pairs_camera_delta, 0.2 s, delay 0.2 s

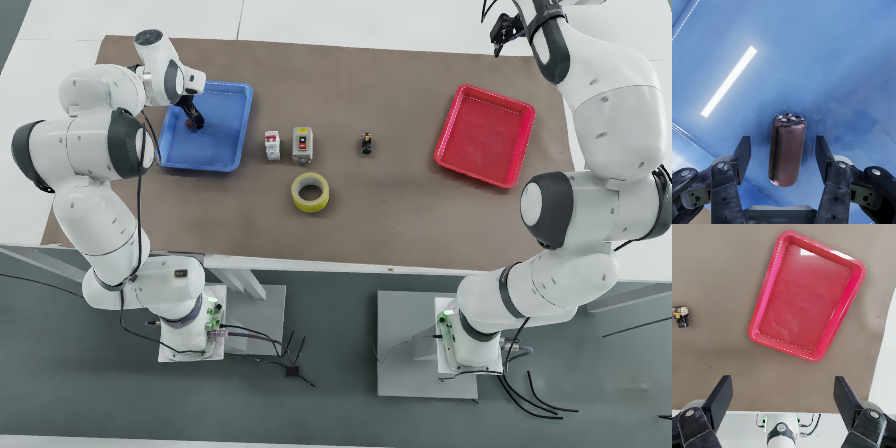R 423 -398 965, -1 38 93, 100 2 0, 88. L -456 -335 1318, -1 35 94, 64 72 -27, 62. Camera 1142, 2 -35 -94

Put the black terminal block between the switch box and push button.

R: grip=-1 | L: position x=+3 y=+0 z=-1 rotation rx=+0.3 ry=-0.8 rz=-0.7 grip=-44
